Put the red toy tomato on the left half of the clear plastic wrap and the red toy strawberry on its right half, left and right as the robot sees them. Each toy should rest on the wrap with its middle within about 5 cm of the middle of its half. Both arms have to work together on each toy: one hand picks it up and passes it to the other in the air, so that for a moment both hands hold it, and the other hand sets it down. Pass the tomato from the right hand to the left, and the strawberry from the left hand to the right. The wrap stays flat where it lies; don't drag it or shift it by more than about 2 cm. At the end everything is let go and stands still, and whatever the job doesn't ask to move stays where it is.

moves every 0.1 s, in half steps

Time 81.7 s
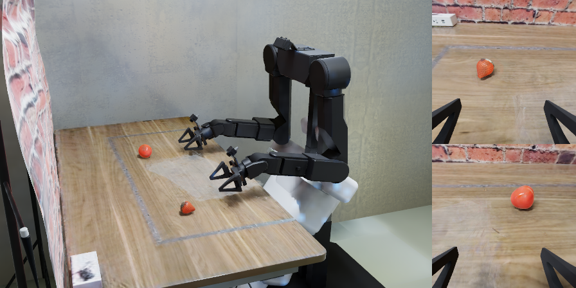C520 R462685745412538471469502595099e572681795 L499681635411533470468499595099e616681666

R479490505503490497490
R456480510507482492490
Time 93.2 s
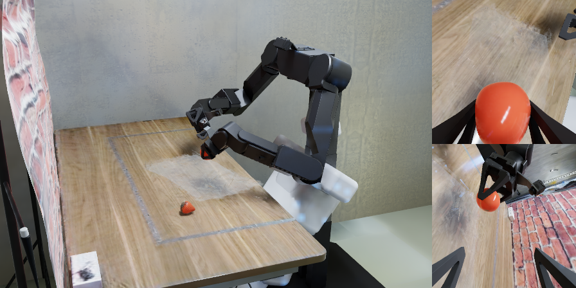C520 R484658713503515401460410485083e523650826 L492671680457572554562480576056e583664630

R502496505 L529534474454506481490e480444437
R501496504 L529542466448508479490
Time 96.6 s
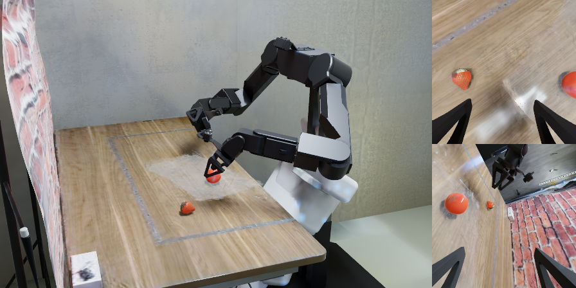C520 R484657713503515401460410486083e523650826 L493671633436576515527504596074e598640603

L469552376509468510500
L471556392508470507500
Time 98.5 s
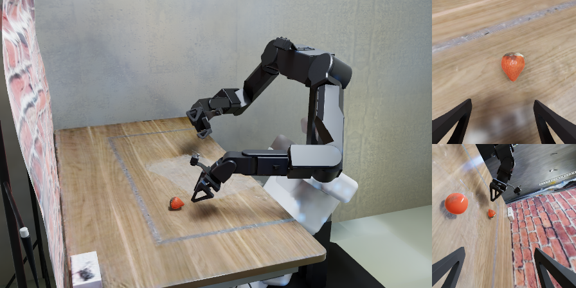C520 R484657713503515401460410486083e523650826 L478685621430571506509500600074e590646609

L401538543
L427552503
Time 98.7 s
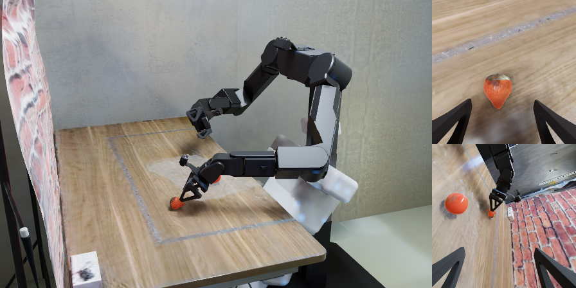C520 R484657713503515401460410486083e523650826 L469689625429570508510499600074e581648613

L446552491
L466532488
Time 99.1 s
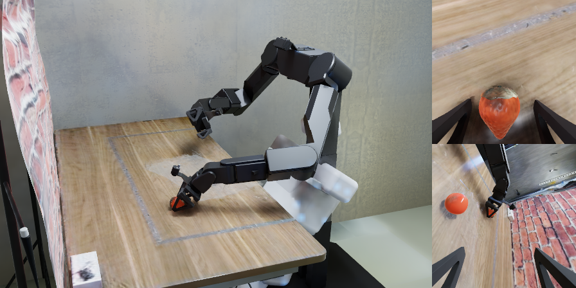C520 R484657713503515401460410486083e523650826 L464697624430571507508499600074e575649616

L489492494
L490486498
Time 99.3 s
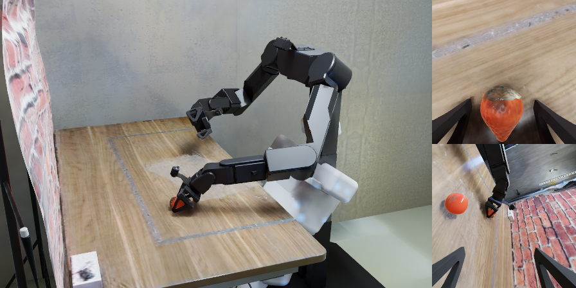C520 R484657713503515401460410486083e523650826 L464697624430572506508499600074e574648616

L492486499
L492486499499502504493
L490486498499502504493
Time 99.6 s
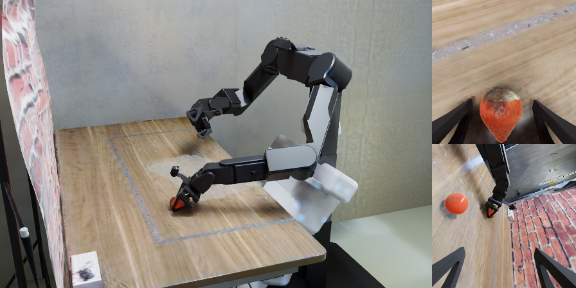C520 R484657713503515401460410486083e523650826 L464697624430571507509499600069e574648616

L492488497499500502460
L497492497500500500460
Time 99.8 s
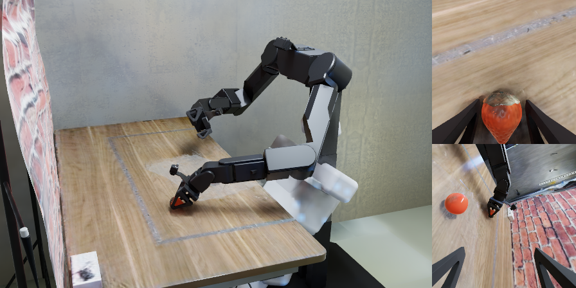C520 R484657713503515401460410486083e523650826 L463696624429571507509499600047e573648616

L500498500500500500460
L501500498500500500461
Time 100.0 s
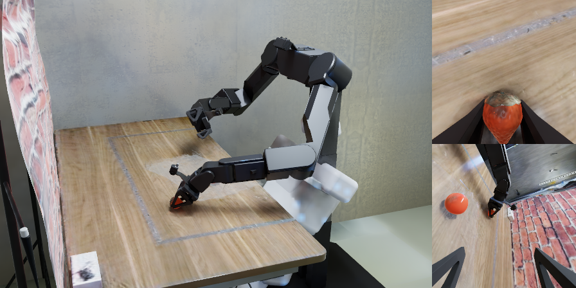C520 R484657713503515401460410486083e523650826 L463696624429571507509499600038e573648616

L500500500500500500462
L501500498500500500462
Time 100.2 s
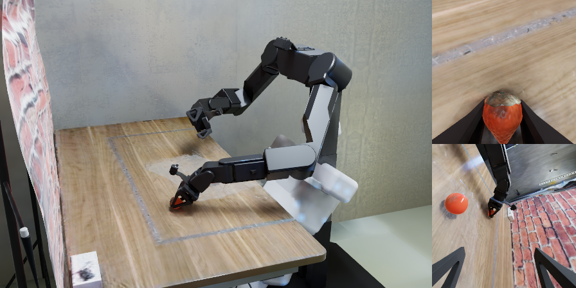C520 R484657713503515401460410486083e523650826 L463696624429571507509499600038e573648616

R501498504499500491491 L503478503499502502463
R499498508501502481491 L507456505
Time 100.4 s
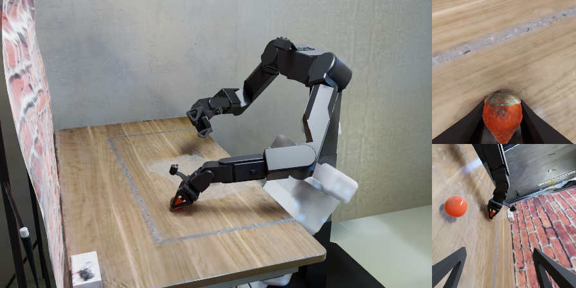C520 R484656714504513401456411486077e523650826 L463695624430572506509500600038e574647615

R495500513502506471495 L513424524491516514490
R493500514503508463500 L518402538483530528490
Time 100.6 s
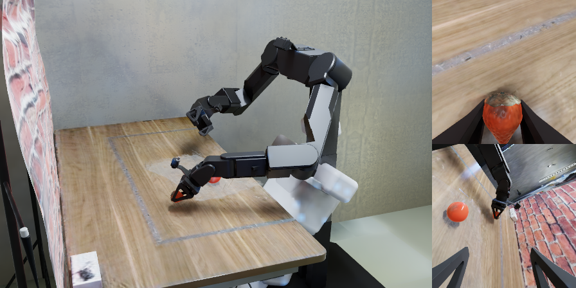C520 R485655715504513401445418487074e524650827 L464687626427568508515504599038e576646613

R491502514503508456500 L531406556479538533490
R490502511503508452500 L539422569479540533490
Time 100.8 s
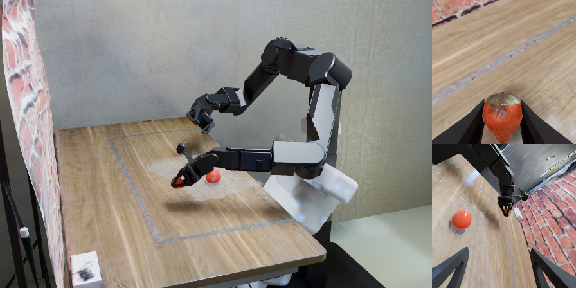C520 R486654716505513401432428487074e524650827 L465676629420558512525515596038e580644610

R484506509503510450500 L546448585479542533490
R483508506503512450500 L546456589480544531490
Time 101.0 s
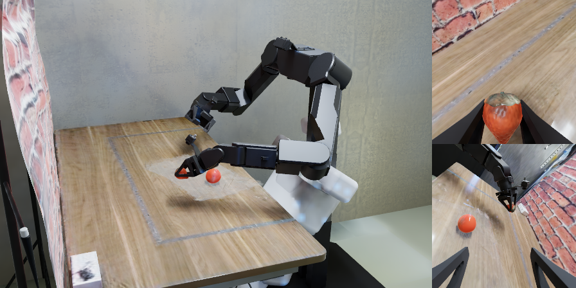C520 R485654717504514401420442488074e524650827 L468670637415550520536526590038e584643608

R485506501504510448500 L546460589481542529490
R489508496502510448500 L543460586478540530490e528500493
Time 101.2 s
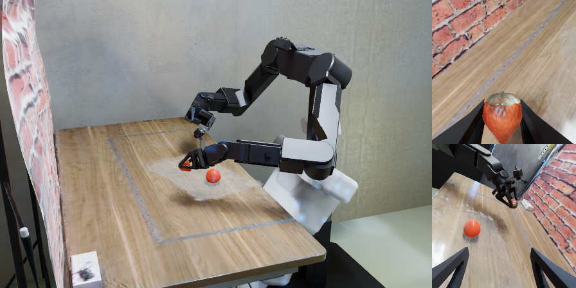C520 R485654717504514401410458490074e525651826 L471665644413542527544538581038e586642607

R487510495501510449500 L543470592478542530490
R488508493502510448500 L542474596482542532490
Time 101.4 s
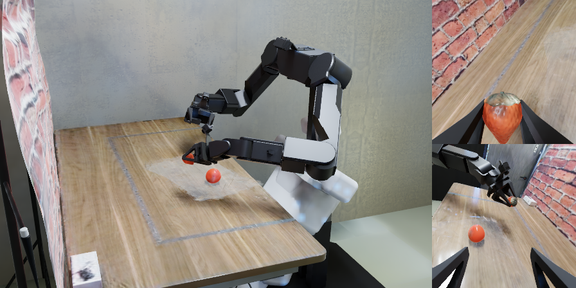C520 R484652718503513401403476494074e525651826 L473662652413534537549550571038e587642606

R491514490504508448500 L541478592480542531490
R496518488504506448500 L540482593481542529490
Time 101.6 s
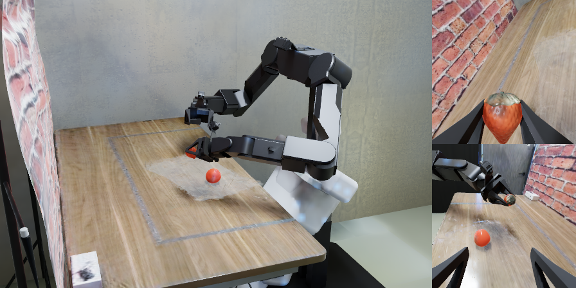C520 R483652717503513401400495496074e524651826 L476659660415527546552562559038e587642606

R495516485504506448500 L537486597482542527490
R494514483505508451500 L532482599480540531490
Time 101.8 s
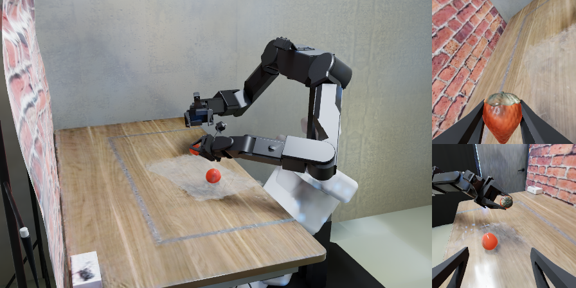C520 R483653716503513401401514499074e524651825 L480660668420523555553571547038e586642606

R495512479505506457500 L524484604480540531490
R500508477503504463500 L515478616481544534490
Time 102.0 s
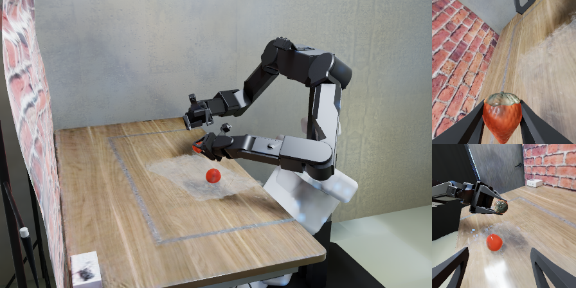C520 R482654715502514401405530503074e523651825 L482660677426520564550580533038e584642608

R501504475501502475500 L505480608485538531490
R503502475500500483500 L503488597489532526490
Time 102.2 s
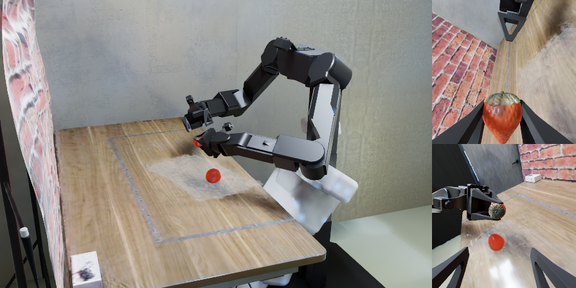C520 R481655714501515401407537505074e523651825 L482658687433517572545587522038e579643610

R506498479497498490500 L499498574491524518490
R505498485 L491502554496516511490
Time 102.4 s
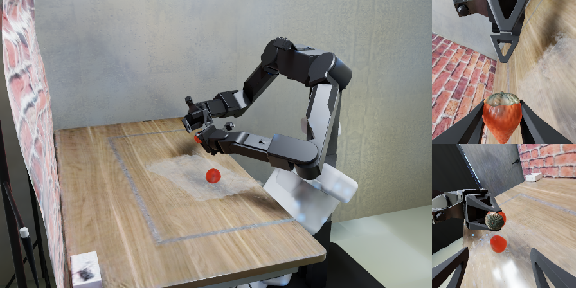C520 R482655713501515401408540505074e523651824 L482657695438514577541590516038e575644612

R502498490 L488506521496506505490
R502500490 L494506504
